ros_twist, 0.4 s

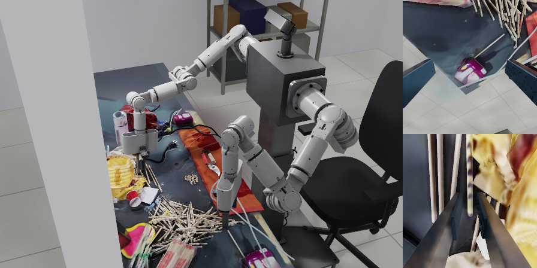R 591 -161 20, 10 22 -97, 99 11 13, 17. L 414 438 230, -3 1 -100, -62 -78 1, 94. Camera 869 1410 1292, -28 -78 -56, -94 34 0

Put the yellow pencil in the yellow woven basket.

right_twist: {linear: {x: -0.001, y: 0.002, z: -0.006}, angular: {x: 0.00, y: 0.00, z: 0.00}}
right_gripper: {position: 0.016}
left_twist: {linear: {x: 0.000, y: 0.000, z: 0.000}, angular: {x: 0.00, y: 0.00, z: 0.00}}
left_gripper: {position: 0.094}
